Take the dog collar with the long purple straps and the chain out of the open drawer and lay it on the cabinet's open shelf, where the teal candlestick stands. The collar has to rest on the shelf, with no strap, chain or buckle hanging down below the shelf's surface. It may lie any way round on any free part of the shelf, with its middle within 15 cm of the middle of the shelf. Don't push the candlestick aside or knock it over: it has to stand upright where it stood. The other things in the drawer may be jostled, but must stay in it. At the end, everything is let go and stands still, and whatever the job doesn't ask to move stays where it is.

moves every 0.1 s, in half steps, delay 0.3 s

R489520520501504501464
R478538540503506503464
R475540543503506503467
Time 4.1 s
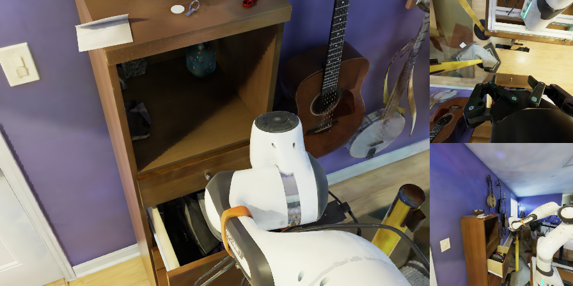C549 R531716364507599492410503456086e535614256

R467552551500510503477
R461558560500512506486
R458564571501516507500
R468550561501512504500
R468550564500514503500
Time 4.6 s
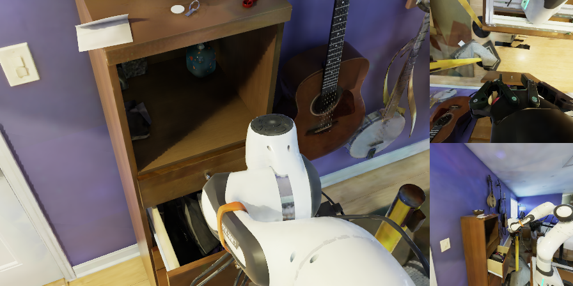C549 R527723370505600494409502459050e534611264

R465552570501516504500
R460558575503518506500
R467548563501516504500
R468552564501516504500
R467556568503516506500
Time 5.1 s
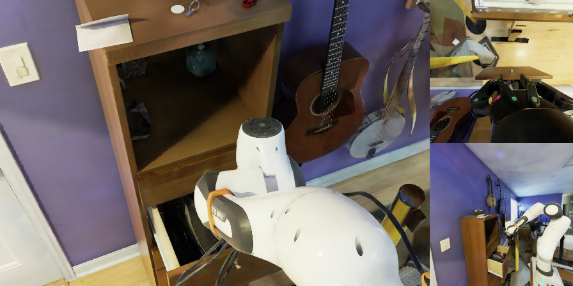C549 R521733379501600496406500466050e531608279

R461562574504518507500
R470552563503516506500
R470558563501514504500
R470558563501514504500
R468558564504514504500
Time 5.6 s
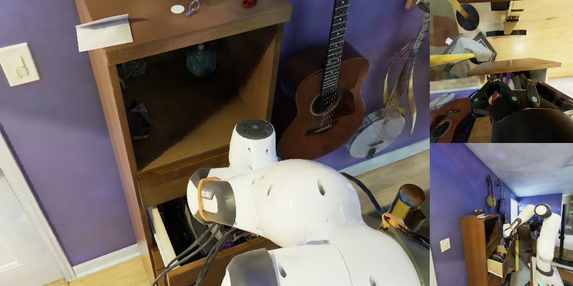C549 R516742387498600497404497473050e528608293

R469556560503514503500
R478540545501510501500
R481534540501508501500
R482528536503508503500
R483524534503508503500
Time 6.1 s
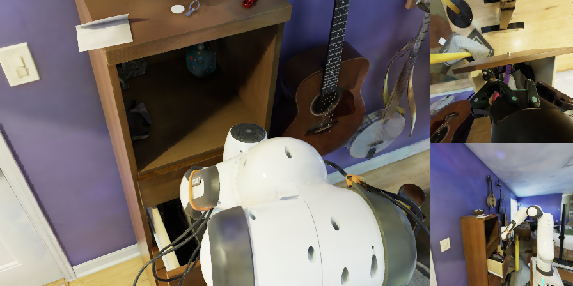C549 R512751395495600499402495480050e523610307

R483524531503506503500
R486522528
R485520527
R486518526501504501500
R486518526
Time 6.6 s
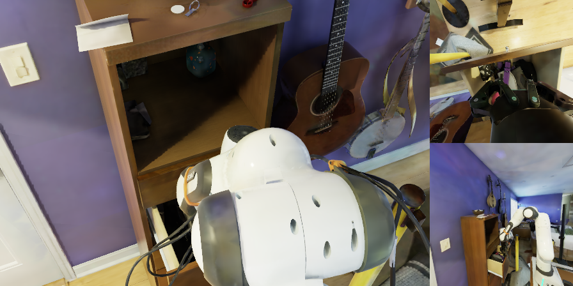C549 R509757399494600499402494484050e521612314

R488514524
R490510521
R492506517
R493502516
R494502514
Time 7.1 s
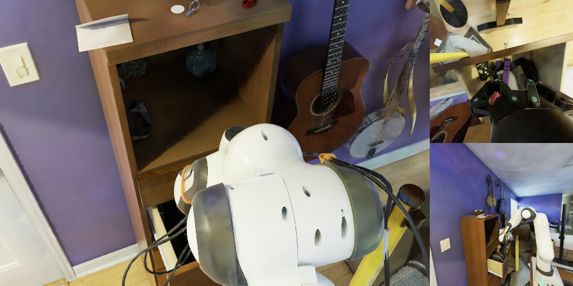C549 R508759401493600499401493485050e520614318

R494500511
R496502507
R499502504
hold
hold
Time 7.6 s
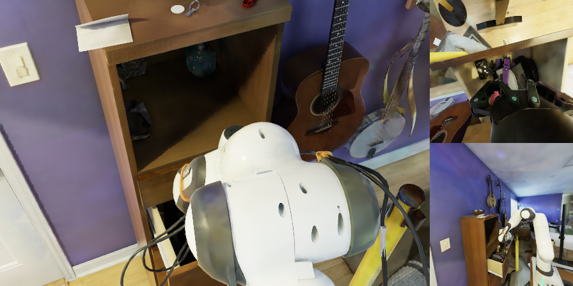C549 R507760403493600500401493485050e519614319

hold
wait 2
R507508487500506500500
R514518474500512500500
R517540466500514500500
R518556462497514500500
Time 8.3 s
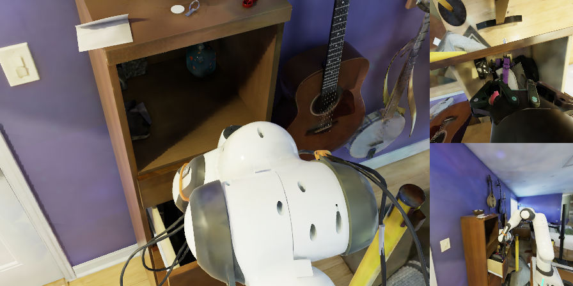C549 R507760403493600500401493486050e519615320

R514574469497512500500
R508582480499508499500
R504572487
R503564491
R501554496
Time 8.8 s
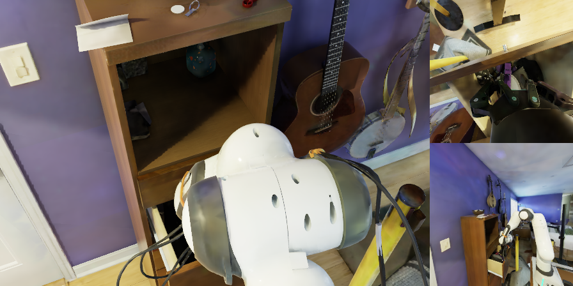C549 R509768399492600500401492493050e518616323

R503544500
R503536503
R503530506
R503526506
R503522506
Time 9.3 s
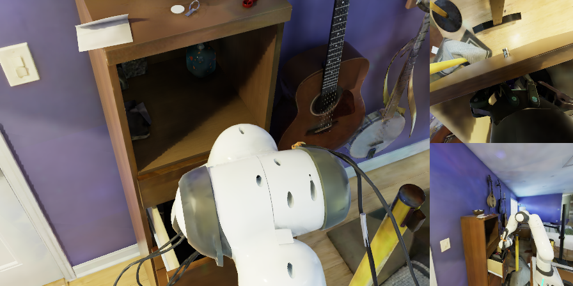C549 R508780397494600500400494495050e515622331

R503522503
R503522503
R503518503
R503512503
R503506503
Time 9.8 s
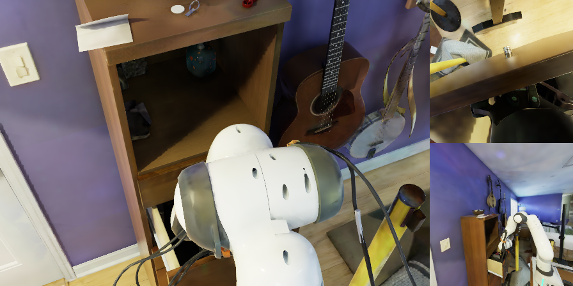C549 R508783398494600500400494495050e514624335

R503502503
hold
hold
hold
hold
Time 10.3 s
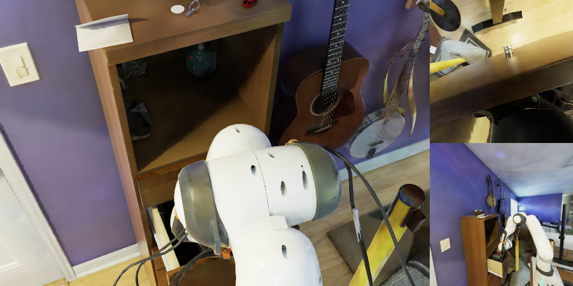C549 R508785398493600500400493494050e514626337

hold
hold
hold
hold
hold
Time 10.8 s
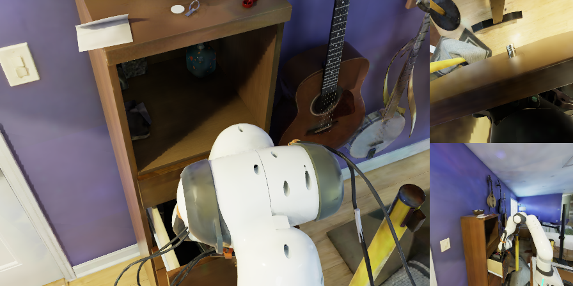C549 R508785398493600500400493494050e515626337

hold
R500500500500500500460
R500500500500500500460
R500500500500500500460
R500500500500500500463
R500500500500500500473
R501500499500500500476
R501500499500500500477
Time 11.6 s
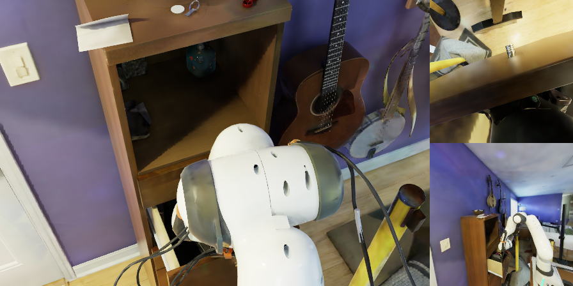C549 R508785398493600500400493494025e515626337

R501500499500500500478
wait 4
R510490501497492500490
R518480504497486500490
R535448501500474500490
R549418498501464499490
R552402498504454499490
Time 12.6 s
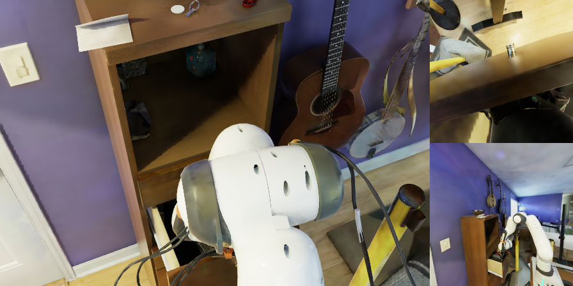C549 R509785398493600500401493491022e516625336

R552396495503450497490
R554404502507446496490
R557416508506446494490
R552430509504446496490
R542444505501444496490
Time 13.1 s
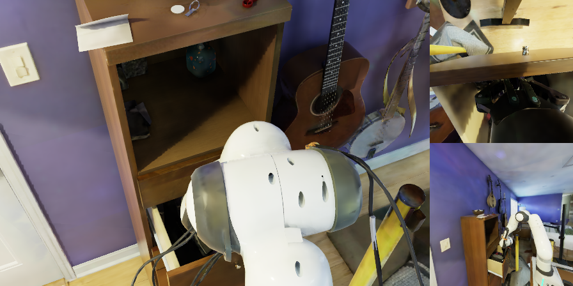C549 R513775399493600499407493464023e519620330

R518456496499444499490
R501462493500444500490
R493462487504444504490
R490460482510446507490
R488434475519462515490
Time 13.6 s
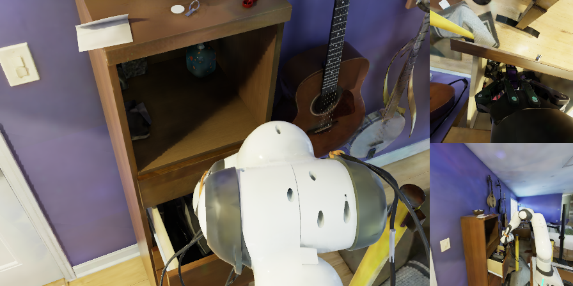C549 R520767401494600501424496435023e523616323

R488408469527478524490
R487378465531502528490
R487356462530518527490
R484344453523532522490
R481342445517540520490
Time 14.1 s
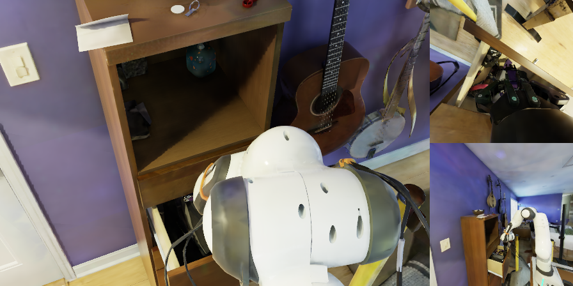C549 R517758400482598509440497420023e524612312

R473346448509548520490
R467350456503552520490
R462356474499554518490
R460362489496556516490
R463372503493556513490
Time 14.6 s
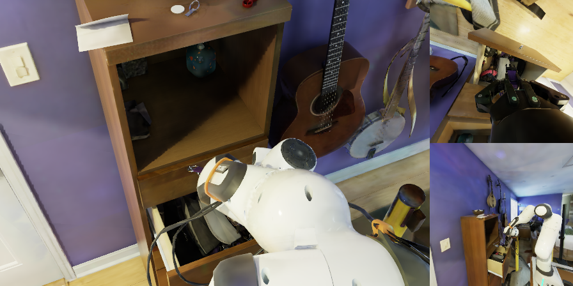C549 R515735397475594525425497434023e525608288

R463378515492556514490
R468388524492556514490
R471398530492556514490
R479422524492550511490
R485440519492544511490
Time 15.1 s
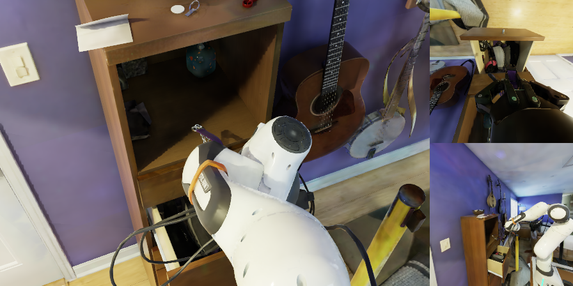C549 R506710399474590534407487466022e520610267

R494464509492530506490
R500478500492518503490
R504486496494510500490
R503490494494506500490
R503490494496504499490
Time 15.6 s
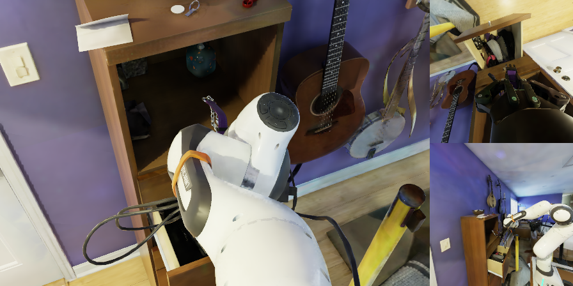C549 R503700403476589539403479488022e517611265

R503490494496504499490
R503490494
R501490496
R500494497
hold
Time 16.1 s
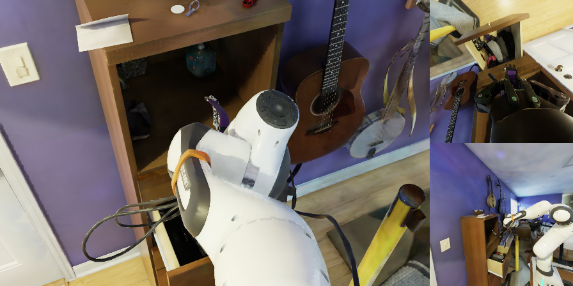C549 R503699403477590538403479490022e517611264

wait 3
R488504527
R477506555
R471506567
R467510588
R464514602
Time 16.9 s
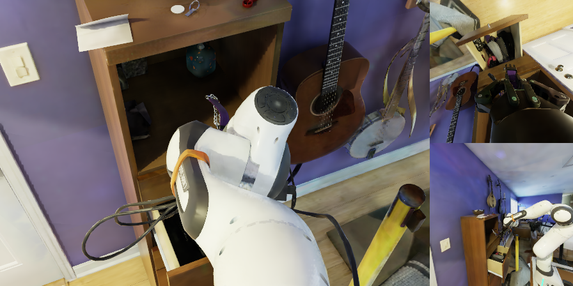C549 R502698404478590537403480491022e517610266

R467514597
R464514602
R461514605
R466510595
R464510594
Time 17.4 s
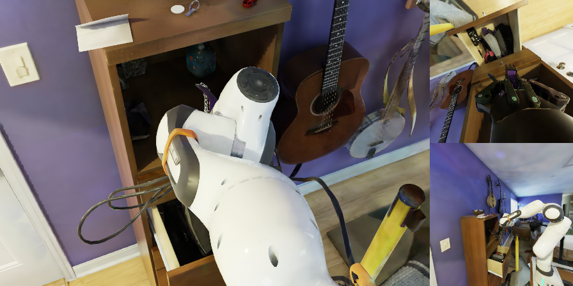C549 R497699416478591536402480491022e518608279

R468510587
R470510580503502503490
R472510571
R477508558
R481512548
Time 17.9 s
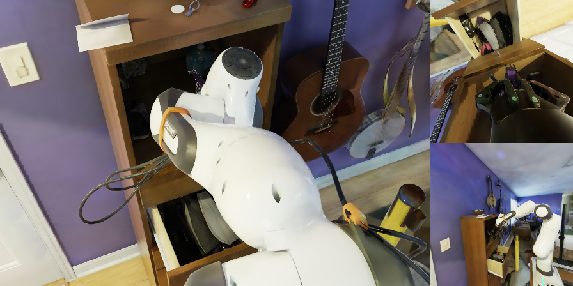C549 R492700428478591536402480491022e519608292

R482514541
R485516536
R485518533
R483518531
R483518531
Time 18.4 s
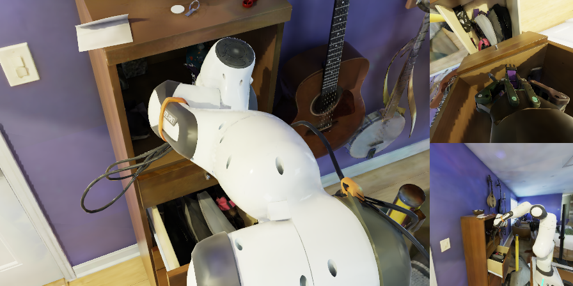C549 R489701436478591536402480492022e521609301

R485516530
R488512524
R489508520
R489506517
R490504516
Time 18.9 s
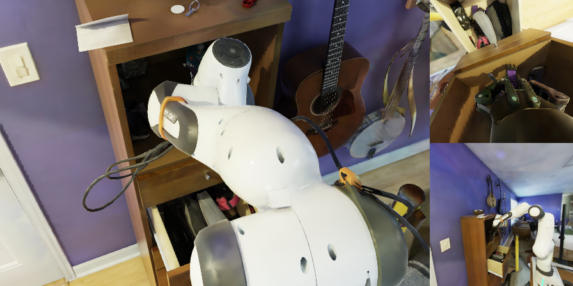C549 R488703438478591536402480492022e521609304

R490506513
R492506511
R493506507
R496502504
hold
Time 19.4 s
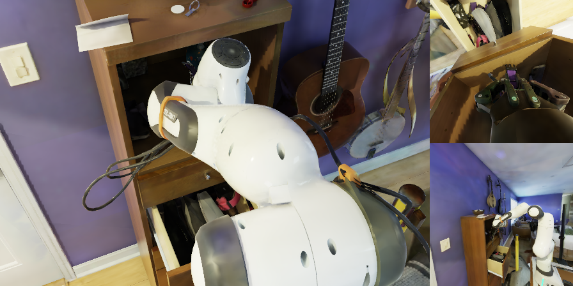C549 R488704440478590537403479491022e521610305

hold
hold
hold
hold
R500500497500500500517
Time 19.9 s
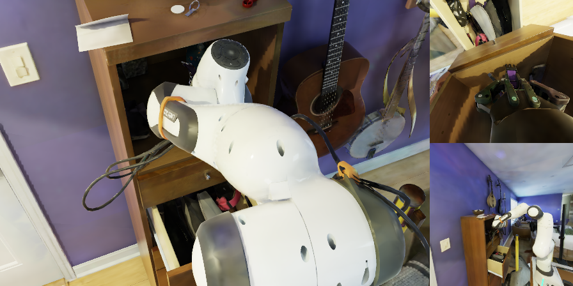C549 R487704441477590538403479491022e521610306

R503500497500500500517
R503500497500500500517
R503500497500500500508
R503502497
R501502496
